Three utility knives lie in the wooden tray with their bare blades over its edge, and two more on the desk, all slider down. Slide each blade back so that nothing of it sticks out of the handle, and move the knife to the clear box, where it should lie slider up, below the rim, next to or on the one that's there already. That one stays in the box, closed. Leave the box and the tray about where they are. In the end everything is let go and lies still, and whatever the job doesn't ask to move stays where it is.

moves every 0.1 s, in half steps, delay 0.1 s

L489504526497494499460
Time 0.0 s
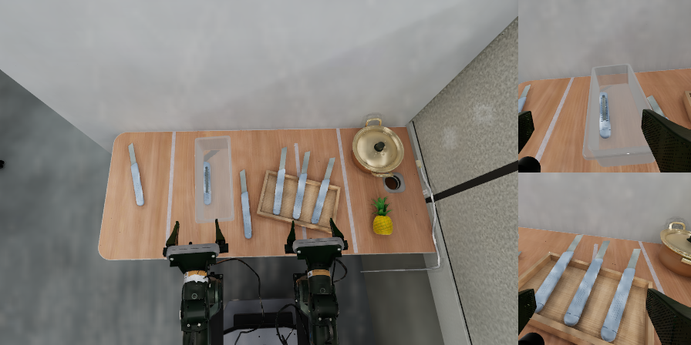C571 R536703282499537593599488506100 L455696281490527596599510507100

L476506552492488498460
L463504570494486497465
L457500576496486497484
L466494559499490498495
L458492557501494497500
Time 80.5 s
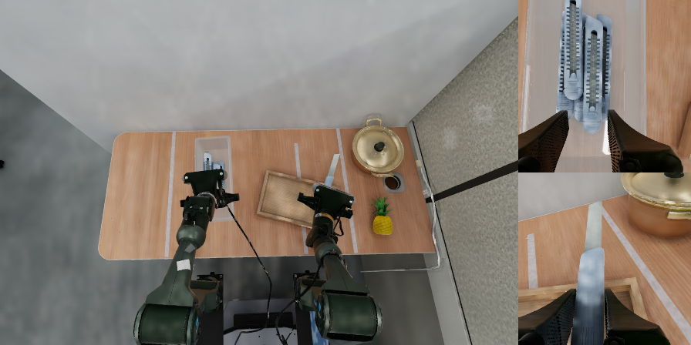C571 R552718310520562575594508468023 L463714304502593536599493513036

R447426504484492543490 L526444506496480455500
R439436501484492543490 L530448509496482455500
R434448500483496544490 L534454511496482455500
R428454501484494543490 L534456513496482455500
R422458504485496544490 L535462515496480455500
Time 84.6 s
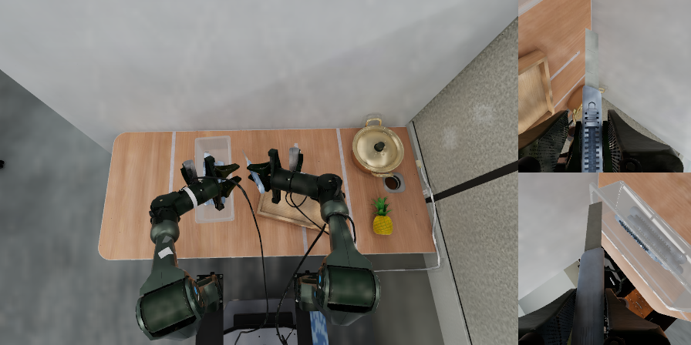C571 R491687315414536535508579440023 L483689315574536557491421561028

L536524544501500502480
L533518536
L529510523503498505500
L525504516503498505500
L516500505
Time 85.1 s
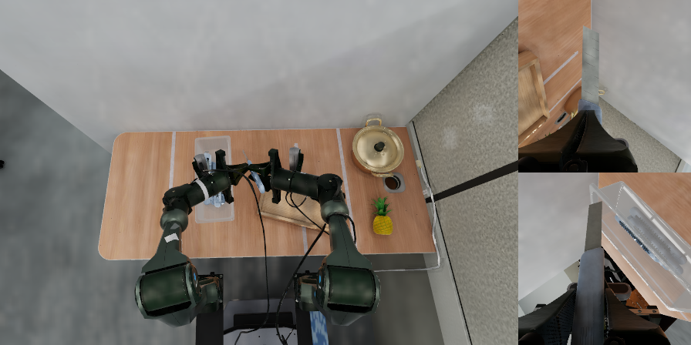C571 R491687315414536536508579440023 L490692321574536556491422562000

R496500497 L511498496
R494498494 L512490484
R494498494 L513484474
R494500494 L519474460
R495500496 L524468448
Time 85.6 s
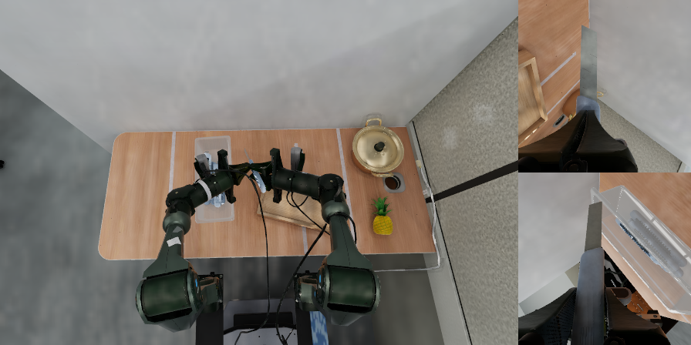C571 R492687316414536537508579440023 L491691320572536559490421561000

R496500497 L528462439
L531462435501506502500
L531462435498506501500
L533460434500508500500
L534460433500510500500
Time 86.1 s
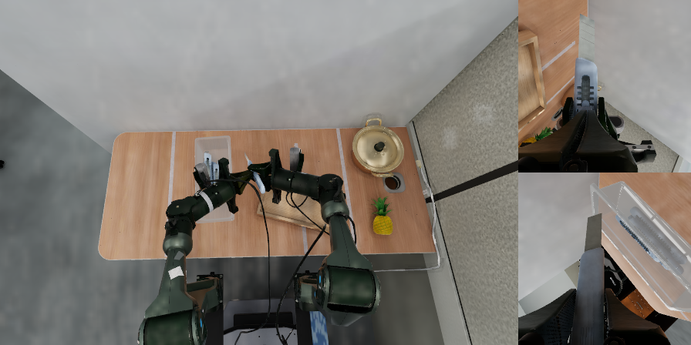C571 R491687315414536536508579440023 L493683312570537561489421560000

L534460433500508500500
L533460434500508500500
L533458434500508500500
L529466445500508500500
L524472457500508500500
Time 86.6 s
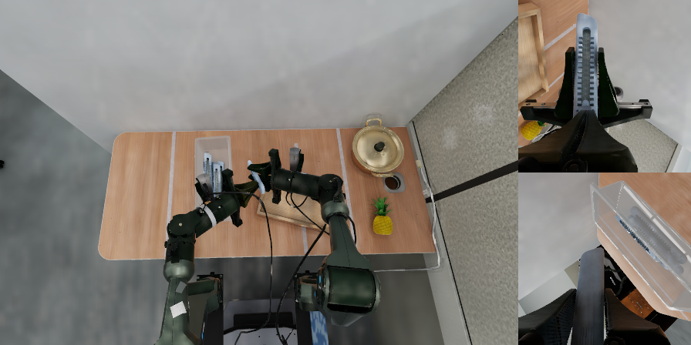C571 R491687315414536536508579440023 L497675302571537561489421561000

L518480470503508501500
L514486476503508501500
L501498490503508501540
R502500504 L493504499503508501540
R504500503 L490508503503508501528
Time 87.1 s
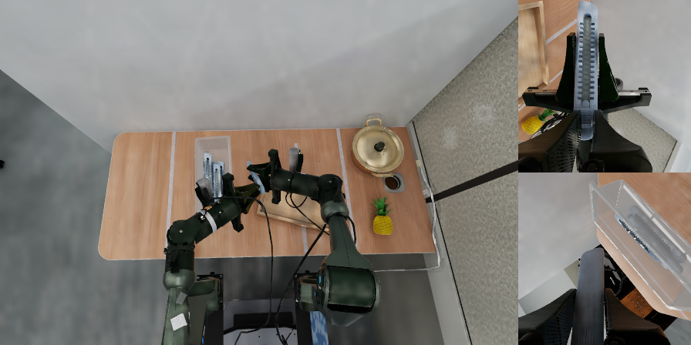C571 R491687315413536535508579440023 L497673298571537560490421561021

R505500504 L494508510503504501509
R505500504 L498510517
R505500504 L506508515
L513504511
L515504510
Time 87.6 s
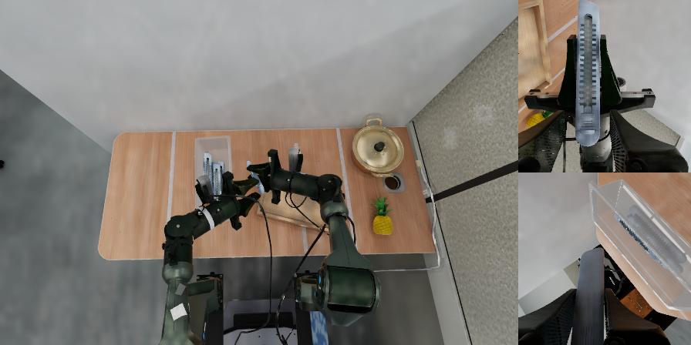C571 R491687315414536535508579440023 L497675300574536557491421561040

L513504511
L511504512
L507504510
L504502507
L501502506502498504461
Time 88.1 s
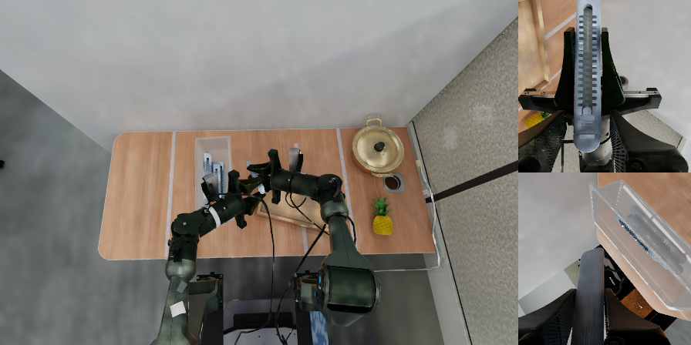C571 R491687315414536535508579440023 L500676301574536557492421561040

L498502505502498504461
L497500506501496502476
L497502506501496502477
L496502505501496502477
L497502504501498502477
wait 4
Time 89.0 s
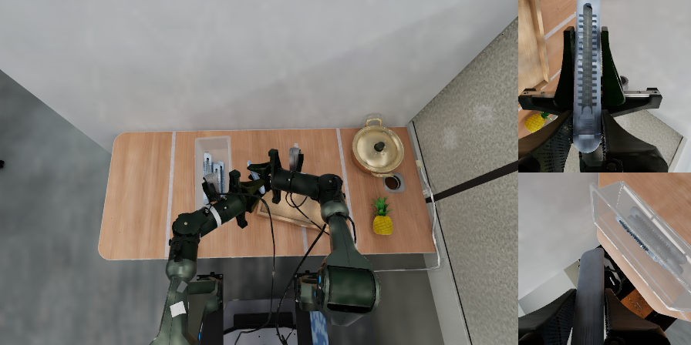C571 R491687315414536536508579440023 L501676301574536557492421561024

R499500498500500500523
R499500498500500500523
R499500498500500500518
hold
L503500496
L503498496
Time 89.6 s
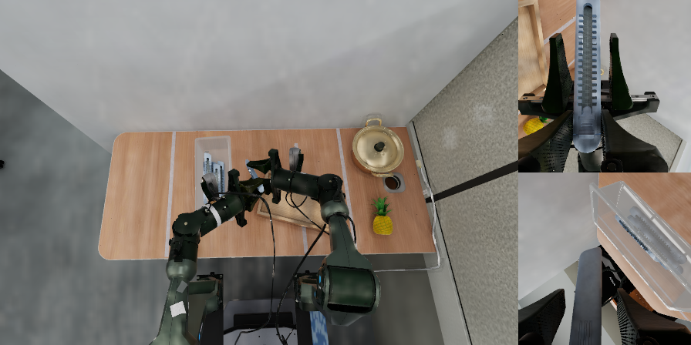C571 R491687315414536536508579440045 L500676302572537558492421560024

L503500496
R513502502507496487500 L490498494502508512490
R526504506513494474500 L476498490503514526490
R540508506518492463500 L464506492504518537490
R547512502521492455500 L459518495504520541490
R548516497523492454500 L455530502503522544490
R549518494523492454500 L453538505503522544490
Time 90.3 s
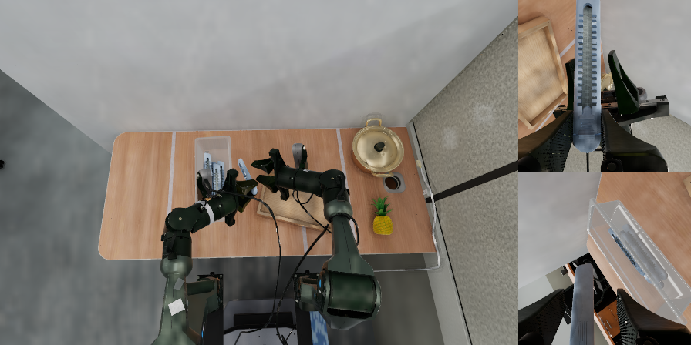C571 R495688316419546535523581447045 L495677301570547553510420559024

R551518493524492453507 L450542509506522545490
R553516492525492450507 L448544510506522545490
R553516492525490450510 L448546513506522545490
R551516493525490450508 L446546513506522545490
R548516492524490453511 L444546514506520545490
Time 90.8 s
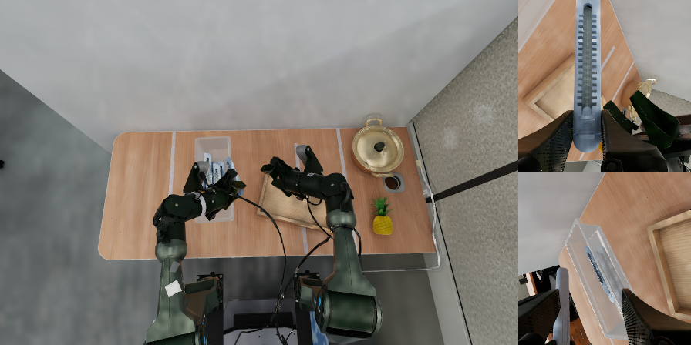C571 R505691313435565539553576462056 L485687302560568543545427552024

R551516493524490453507 L443544517507520546490
R547518490523490451510 L444542519507520546490
R547518490523490451507 L442542523509518545490
R545516491523490451510 L444538523510520547490
R545514491523490451508 L446536522511520546490
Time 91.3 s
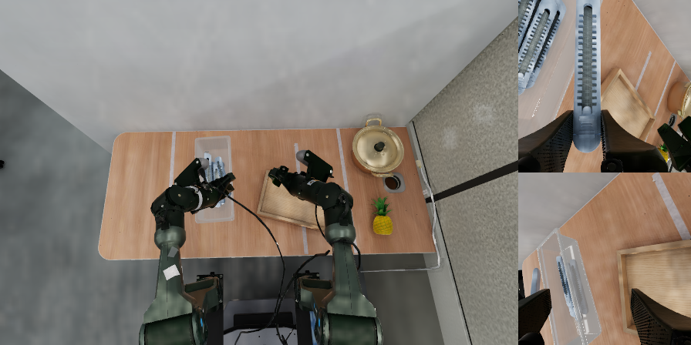C571 R513694312452575546574562476071 L476696303546581536569442543024

R544512492523490451511 L449532523511520546490
R543510495523490451508 L452530524511520546490
R540508499523490451500 L457528521510520547490
R538506500524490453500 L460526522510522547490
R528502501519494467500 L471516518508514532490
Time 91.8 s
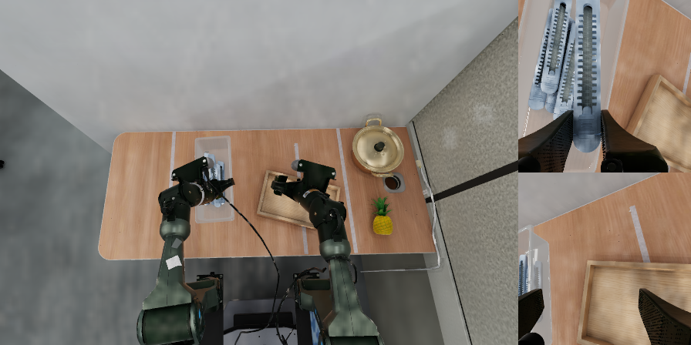C571 R521697309475580555593535491085 L466705306523592533591468526024

R524500503519494467500 L475516516507512530490
R522500502519494467500 L477516512507512530490
R522498502518494470500 L481516511507510526490
R518496504516494475500 L484516509508508523490
R512496505515494481500 L490514510508506519490
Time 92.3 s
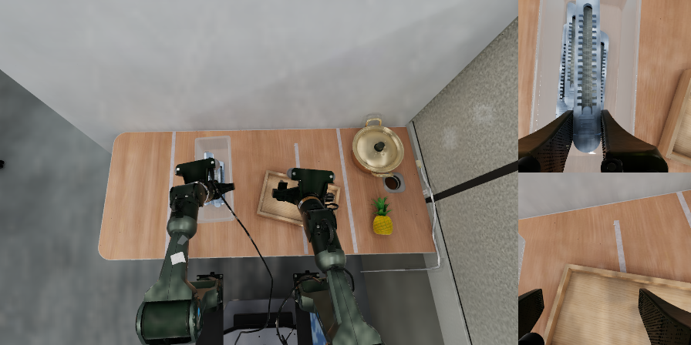C571 R526698309490578562599515498085 L462709307508594534598487514024

R510496506515494481500 L490514510508506519490
R509494504515494481500 L490514510507508517490
R509494504515494481500 L492514511507508517490
R505494504511494487500 L494510510507506512490
R503494505509496491500 L496504509507502508490
